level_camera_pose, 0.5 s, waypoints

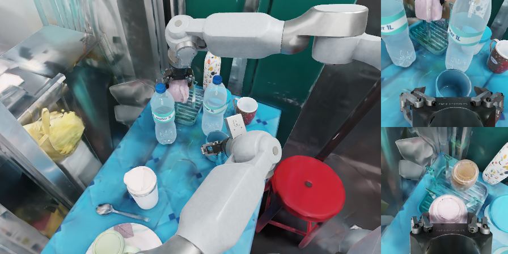R -45 623 693, -8 94 34, 99 3 16, 70. L 94 675 482, -17 75 64, 94 -7 33, 102. Camera 780, 0 78 63, 100 0 0
R489656423492594534599503516070 L524669370483575564594493533102

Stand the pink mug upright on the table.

R492628415465592519594534505029 L520655358507560580581450530101
